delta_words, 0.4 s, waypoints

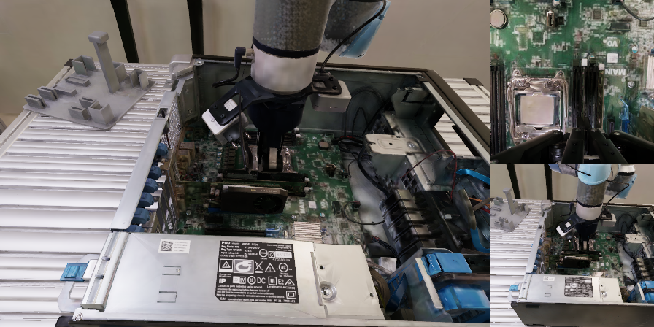R 49 339 307, -2 100 0, -1 0 -100, 2. Camera 392, 4 72 69, 100 -5 0

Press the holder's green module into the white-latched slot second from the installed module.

R down 3 tipright 1 close 1
